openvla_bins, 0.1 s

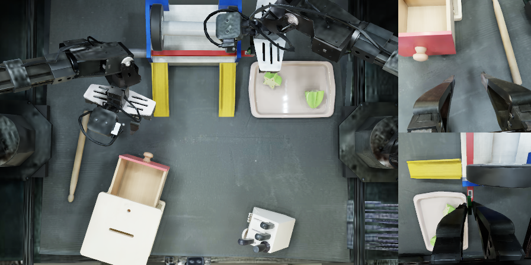R 126 -192 739, -19 3 98, 0 -100 3, 5. L -187 -11 786, -19 63 75, -96 -28 -1, 41. Camera 854, 1 -3 -100

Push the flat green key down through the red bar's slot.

128 128 129 128 128 128 0 128 128 128 128 128 128 177
